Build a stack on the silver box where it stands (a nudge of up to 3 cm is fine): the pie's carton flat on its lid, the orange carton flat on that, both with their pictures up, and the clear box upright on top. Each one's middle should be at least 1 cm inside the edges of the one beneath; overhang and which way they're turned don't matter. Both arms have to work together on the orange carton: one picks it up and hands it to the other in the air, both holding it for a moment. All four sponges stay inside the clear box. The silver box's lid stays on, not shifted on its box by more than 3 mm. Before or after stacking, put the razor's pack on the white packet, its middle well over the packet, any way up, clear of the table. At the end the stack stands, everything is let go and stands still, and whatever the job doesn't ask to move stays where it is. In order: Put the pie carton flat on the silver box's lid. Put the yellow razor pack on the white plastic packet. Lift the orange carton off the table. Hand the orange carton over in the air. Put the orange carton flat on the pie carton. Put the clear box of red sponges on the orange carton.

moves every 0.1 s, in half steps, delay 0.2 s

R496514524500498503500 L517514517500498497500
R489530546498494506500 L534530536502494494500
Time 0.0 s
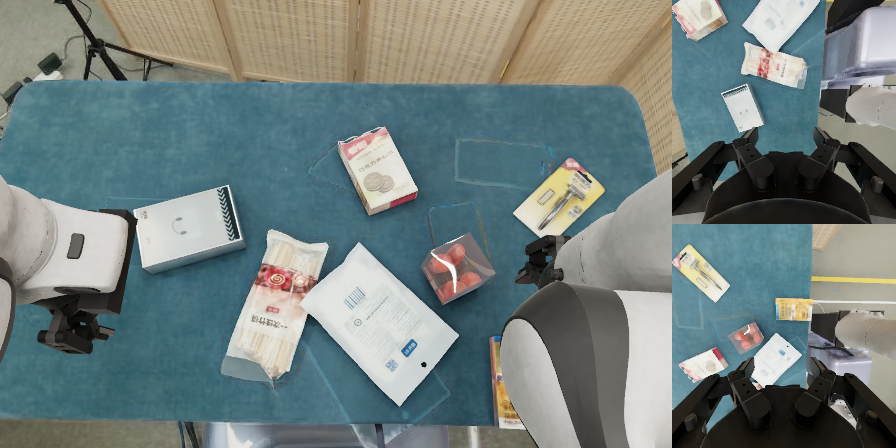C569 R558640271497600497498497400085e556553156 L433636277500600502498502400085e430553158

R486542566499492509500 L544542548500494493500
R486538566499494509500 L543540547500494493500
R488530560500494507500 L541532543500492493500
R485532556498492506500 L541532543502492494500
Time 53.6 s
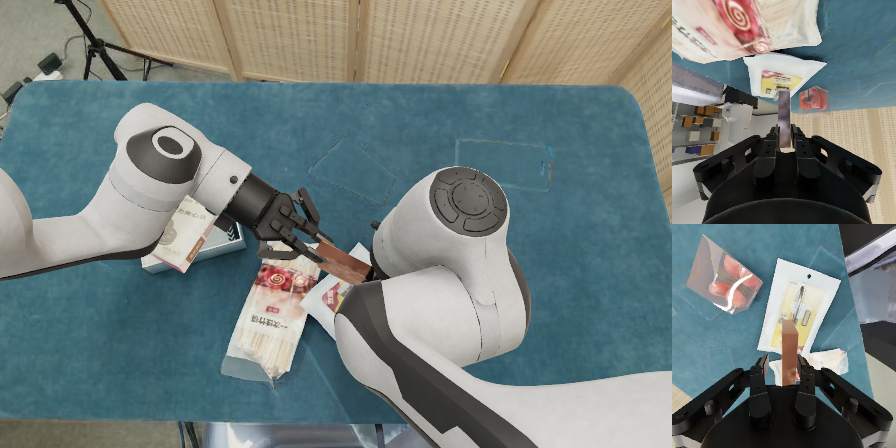C569 R515672294484598508453500412043e562546199 L496672302580542457547500588017e408569244

R535460502492514501508 L469500517504500498490
R549504510487520501509 L446494521516502491490
R551524511489522502500 L436488518525504486490
R554534513486522502518 L434488517529502486490
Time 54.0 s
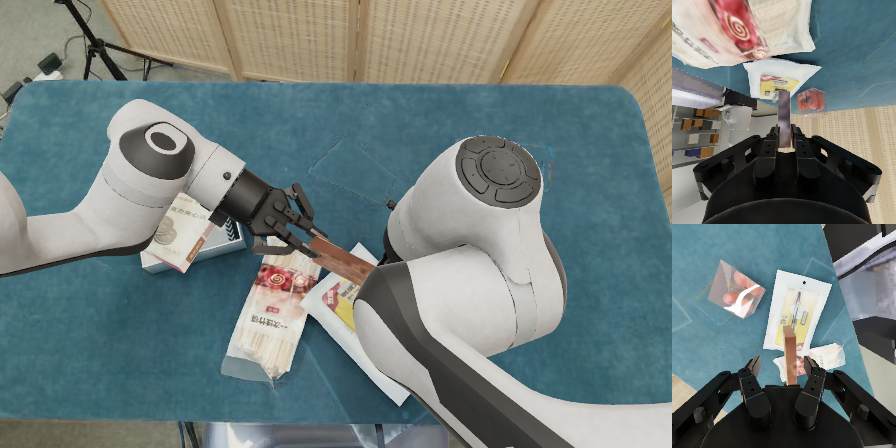C569 R518663295485599507448498414067e568546194 L494672304580543458547498588017e408569244

R553532515488522504515 L435486516529502486490
R553530515488522504512 L438488515530502485490
R554530513488522504500 L435490516530504482490
R552532512486522502500 L434494517529504483490
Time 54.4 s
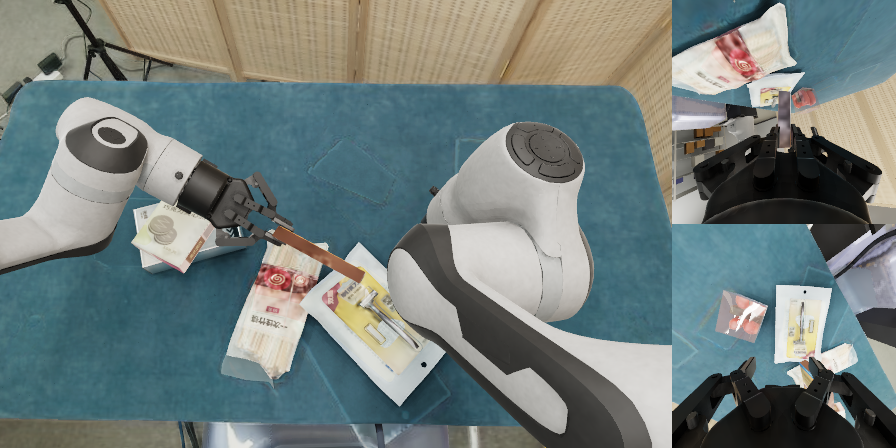C569 R530668297484599501434490426081e565546198 L480670308584542465548476585017e403567240

R553530515486522502500 L436496518530504485490
R552530517488522504500 L435498520530504485490
R550530516488522504500 L434498517530504485490
R551530514488522504500 L433502519530504482490
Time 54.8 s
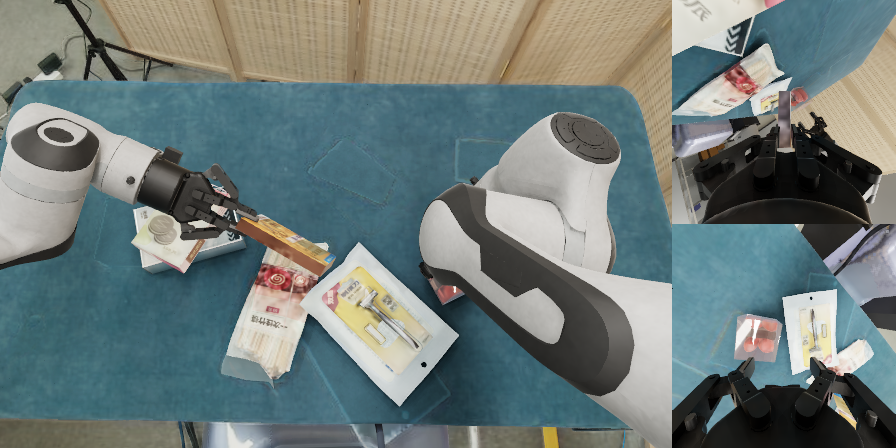C569 R543675300482598495422483440085e560547206 L466668312588540472545452575017e398568237

R548528514488522504500 L435504520529504483490
R523516509493512503500 L435506520530504485490
R502504501 L435506520530504485490
R487496498 L434508517529504483490
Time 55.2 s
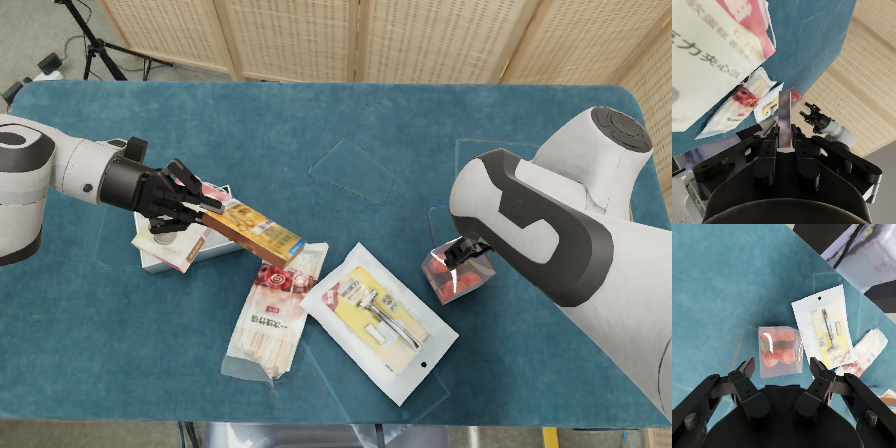C569 R556682304479597490413477457085e553550215 L451668317592534480539429558017e389573235

R492498497 L434512517529504483490
R497500498 L435514520530504485490
R497500498 L435512520530504485490
R497500498 L435514520530504485490
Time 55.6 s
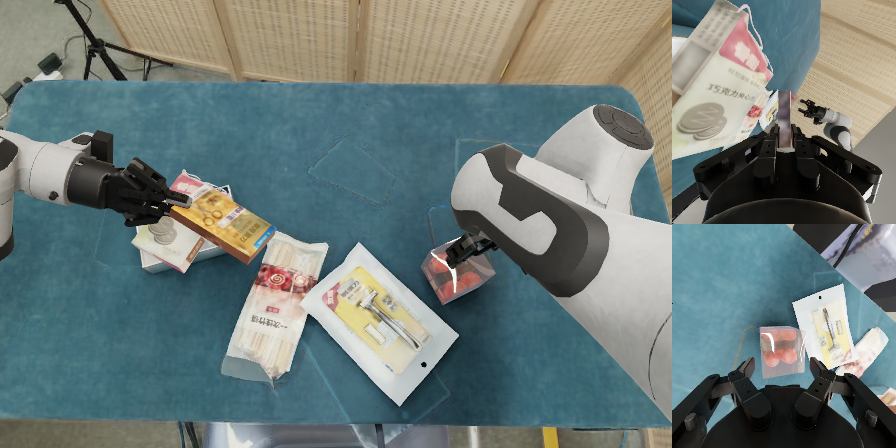C569 R555682304479597489413477457085e552550216 L437670320595527484531414540017e381580235

L436518518529504483490
L461512510516502491490
L469510510513502492490
L470508511517504493490
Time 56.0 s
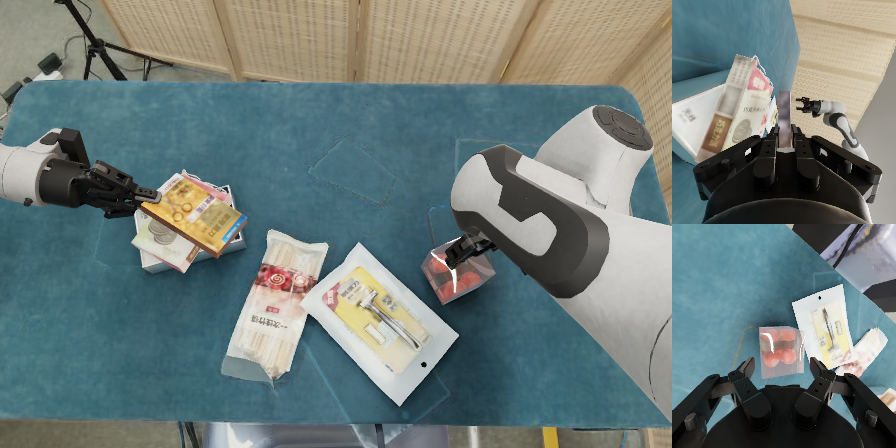C569 R555682304479597489413476457085e553550216 L424673324597520488522405520017e374590236

L459512513517504490490
L471514507510502492490
L482508505508502496490
L485504504508502499490
